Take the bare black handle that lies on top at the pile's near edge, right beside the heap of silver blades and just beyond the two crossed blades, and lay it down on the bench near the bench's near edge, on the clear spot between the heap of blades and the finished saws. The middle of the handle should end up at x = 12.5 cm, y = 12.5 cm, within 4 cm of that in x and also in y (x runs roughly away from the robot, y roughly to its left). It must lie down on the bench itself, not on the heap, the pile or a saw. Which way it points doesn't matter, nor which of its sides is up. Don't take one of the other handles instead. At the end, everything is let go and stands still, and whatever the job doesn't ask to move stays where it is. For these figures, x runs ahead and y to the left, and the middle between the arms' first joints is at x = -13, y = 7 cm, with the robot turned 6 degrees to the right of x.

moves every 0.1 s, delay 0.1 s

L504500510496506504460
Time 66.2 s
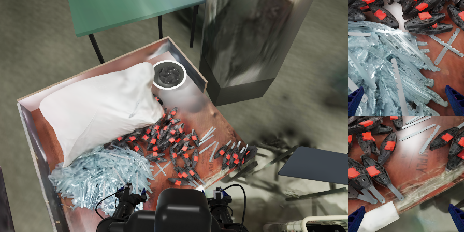C561 R559810300492559580600502508104e569744182 L449811306514560579598500482104e430747191

L508500520493512507460
L509495529494514508460
L509497528493514509479
L510497528493515509492
L509497528494515509500
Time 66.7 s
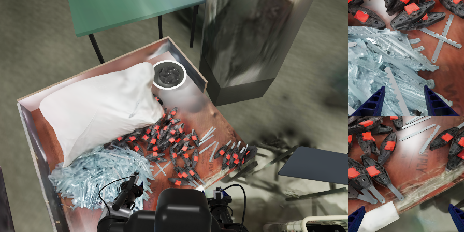C561 R559810300492559580600502508104e569744182 L453812316521572566592508461050e420758209

L508499528493514509500
L509500527493514509500
L510500527493515509500
L509501526492514509500
L508501527492514509500
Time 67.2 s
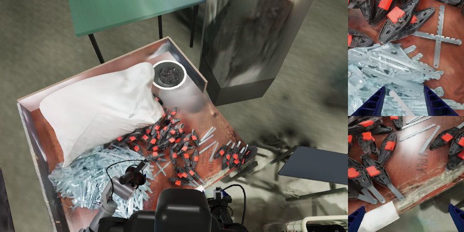C561 R559810300492559580600502508104e569744182 L458812329524584548576514437050e411765241

L509502527492514509500
L508503527492514509500
L509503526492514509500
L507504525492514509500
L508505524492514509500e514479549
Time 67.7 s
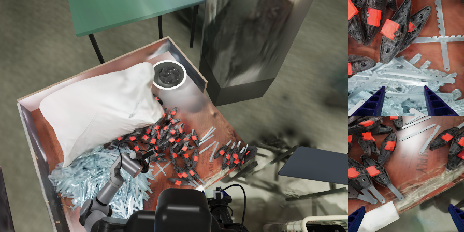C561 R559810300492559580600502508104e569744182 L462814342520594528554514417050e415761271

L508508524492513509500e517477547
L506509524492513509500
L504506514495507505500
L503507511496506505500
L504510510494509506500
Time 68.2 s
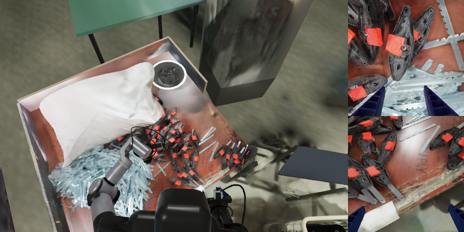C561 R559810300492559580600502508104e569744182 L465817352511598513534509406050e424752290

L506508512495508505500
L502505507497504503500
L500506503497504503500e507490510
L501508503497505503500e508490510
L499507504498504503500
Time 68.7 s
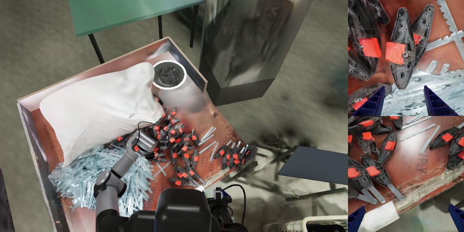C561 R559810300492559580600502508104e569744182 L467821355505600505522504403050e432748298

L500506502498503502500
L501506501498503502500
L501505501498502502500
L501505502498502502500
L501505502499503502500
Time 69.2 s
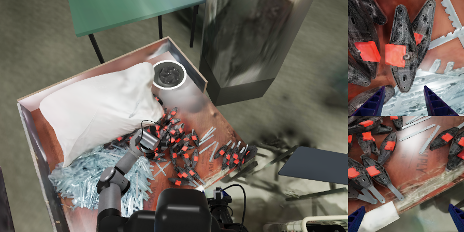C561 R559810300492559580600502508104e569744182 L467824356501600501517501401050e437745300

L500503501
hold
hold
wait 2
L500506500
L499511499500498500500
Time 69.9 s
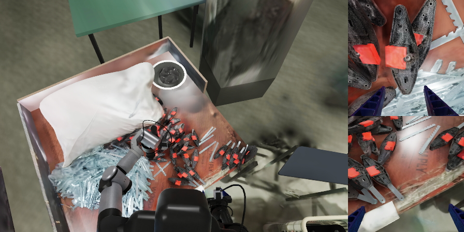C561 R559810300492559580600502508104e569744182 L467826357500600500515500401050e439745301

L499514498
L499515498
L500513498
L500510499
L499508499
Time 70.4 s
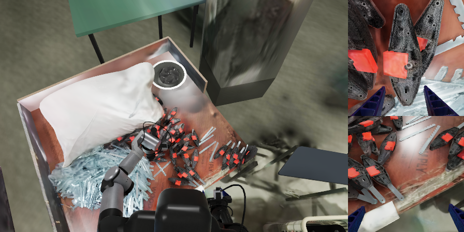C561 R559810300492559580600502508104e569744182 L467832357500600500516500401050e441746301

L500506499
L500505499
L501506499
L500506499
L500505499e501496503
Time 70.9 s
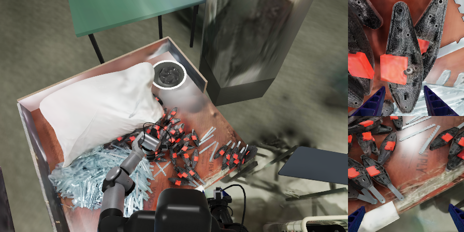C561 R559810300492559580600502508104e569744182 L467835356500600500516500401050e442746301

L500502500e499495503
L498500501
hold
hold
hold
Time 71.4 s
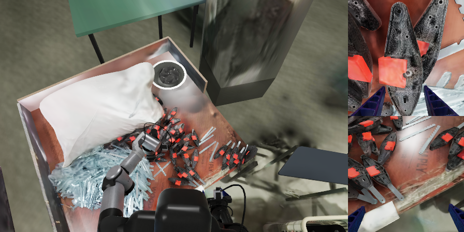C561 R559810300492559580600502508104e569744182 L467836356500600500516500401050e442745301

L500500500500500500460
L500500500500500500460
L500500500500500500463
L500500500500500500463
L500500500500500500463
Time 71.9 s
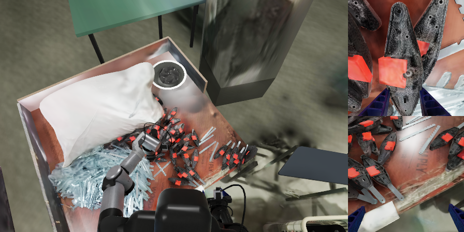C561 R559810300492559580600502508104e569744182 L467836356500600500516500401038e442745301

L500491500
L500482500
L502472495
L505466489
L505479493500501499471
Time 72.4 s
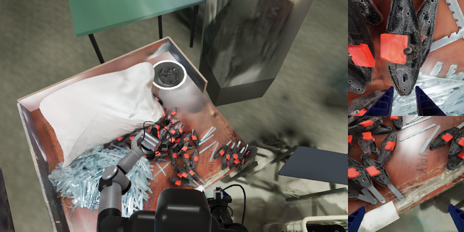C561 R559810300492559580600502508104e569744182 L467827355499600500517500401019e438744301

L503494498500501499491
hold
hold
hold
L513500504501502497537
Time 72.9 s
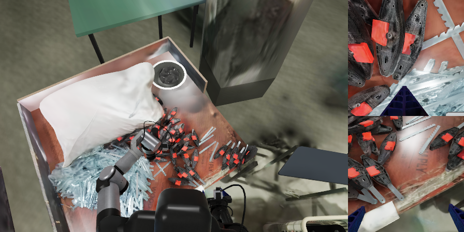C561 R559810300492559580600502508104e569744182 L468824354500600500516500401000e436744301

L526501508502504495537
L534502510503505493526
L529503509503504494507
L523504508502503495500
L519503507501503496500
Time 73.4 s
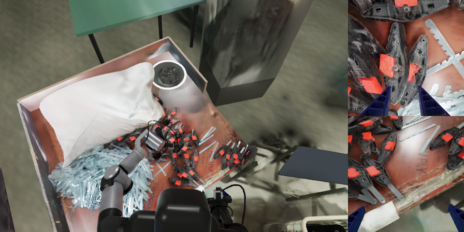C561 R559810300492559580600502508104e569744182 L480825357509599504509503400036e441744302

L512502504
L509504503501501498500
L508506503
L507506502501501498500
L506505502
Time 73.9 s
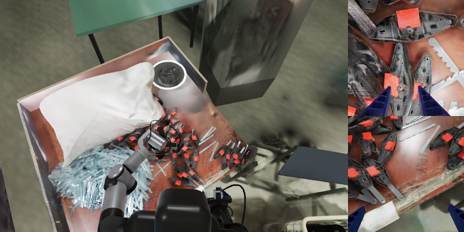C561 R559810300492559580600502508104e569744182 L486827359514599505507504400036e445744302

L505505501501501498500
L505504501e500496503
L504504500e500495504
L501503503501501500500
L502503502
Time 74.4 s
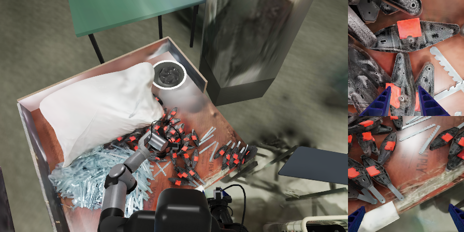C561 R559810300492559580600502508104e569744182 L489829360517598506505505400036e446743303

L502502501
L502501500
hold
hold
L503508501
L505514502
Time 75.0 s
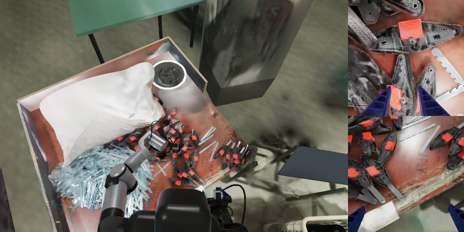C561 R559810300492559580600502508104e569744182 L489831360517598506505505400036e447743303

L503511501
L501509501
L501509501
L501509500
L501507500
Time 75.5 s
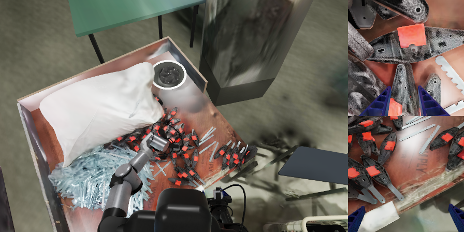C561 R559810300492559580600502508104e569744182 L491836361517598506505505400036e453743303

L501506500
L501505501e507494503
L501505501e508493503
L496505503
L499505501
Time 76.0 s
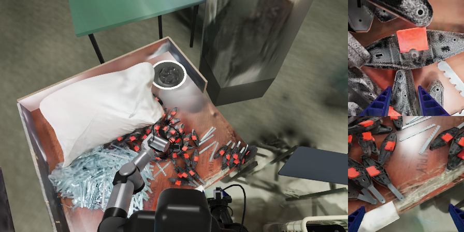C561 R559810300492559580600502508104e569744182 L491839361518598506505505400036e457742303

L501503500
hold
hold
hold
hold
L500499500500501500464
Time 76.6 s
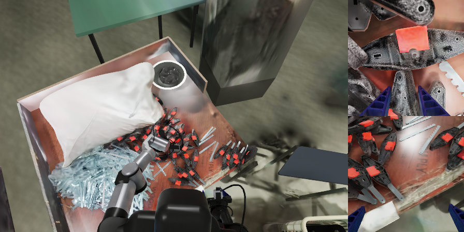C561 R559810300492559580600502508104e569744182 L491840361517598506505505400036e459741303

L500499500500501500464
L500500500500500500472
L499500501500500500472
L499500500500500500472
hold
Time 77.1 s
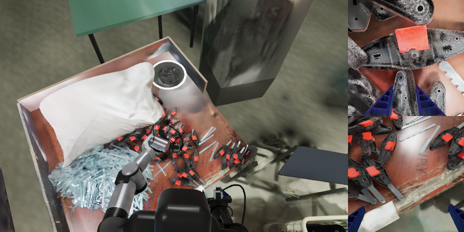C561 R559810300492559580600502508104e569744182 L491840361517598506504505400029e459741303

hold
hold
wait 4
L500496499
L500492498
L502486495
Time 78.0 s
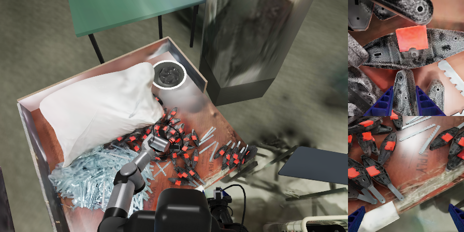C561 R559810300492559580600502508104e569744182 L491839361517598506505505400029e456742303

L503482492
L503477491
L503473490
L503483494
L503495498
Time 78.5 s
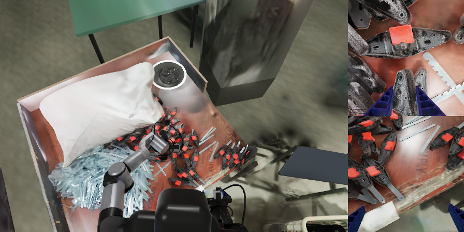C561 R559810300492559580600502508104e569744182 L491829357517598506505505400029e443742304

hold
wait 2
L501497488501495499490
L501495476502490499490
L503496466502490498490
L505496463502489497490
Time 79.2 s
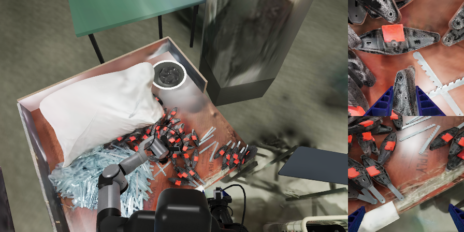C561 R559810300492559580600502508104e569744182 L491827351517598510516507402029e436744301

L504497471502492498490
L504498471502492498490
L503498467502488498490
L503500470501491499490
L504500471502492498490
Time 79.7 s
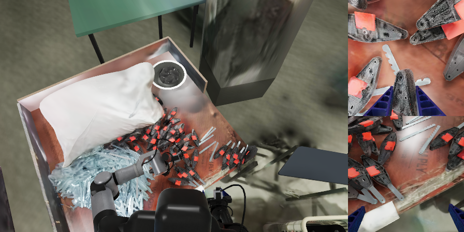C561 R559810300492559580600502508104e569744182 L492826335517597517536510407029e426750294

L502501468503488498490
L502502469501491498490
L504504470501492498490e498517479
L503506468502488498490e500521475
L504506470501491498490
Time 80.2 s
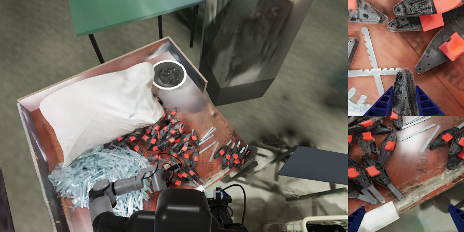C561 R559810300492559580600502508104e569744182 L493827321515596525554514417029e423756285

L503511478501493499490
L503515483501492498490
L502516483500493499490
L502512488501494499490
L501508492500497499490
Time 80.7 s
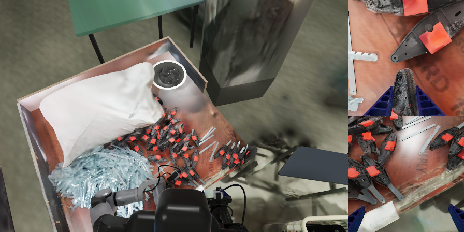C561 R559810300492559580600502508104e569744182 L494833311513594530566514426029e424763277

L500508495
L501508499
L500508499
L501507499
L501506499
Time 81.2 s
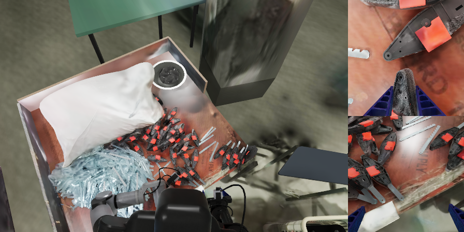C561 R559810300492559580600502508104e569744182 L494837310513594530568514428029e424764274

L501506499
L501506499
L501506499
L501503499
hold
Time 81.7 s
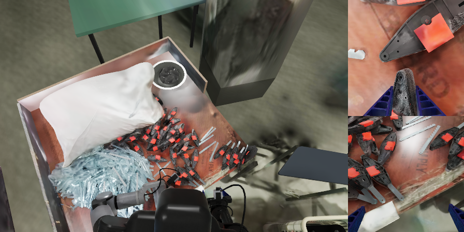C561 R559810300492559580600502508104e569744182 L494839310513594530568514428029e425765274

hold
hold
L501500499500500500520
L501500500500500500520
L500500500500500500516
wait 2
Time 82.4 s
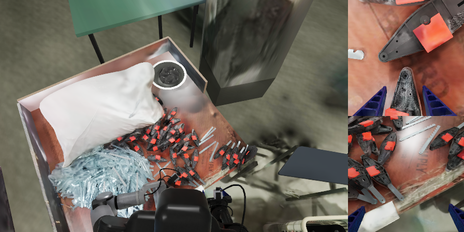C561 R559810300492559580600502508104e569744182 L494839310513594530568514428047e424765274

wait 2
L499491497
L497481494
L495468489
L493458486
L493457484
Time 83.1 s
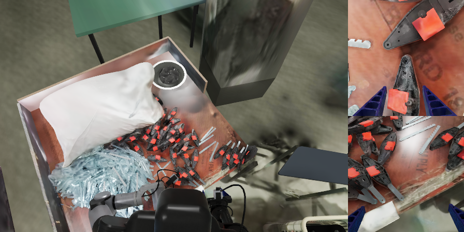C561 R559810300492559580600502508104e569744182 L491830306512595530568514428047e422763274

L492460484
L495477491
L499493498
hold
hold
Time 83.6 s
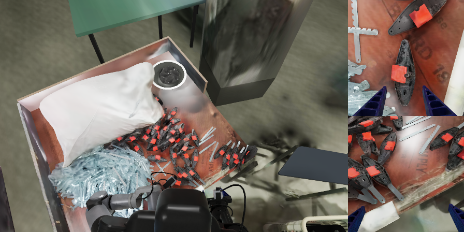C561 R559810300492559580600502508104e569744182 L489818301513594530567514427047e419762274

hold
hold
hold
hold
hold
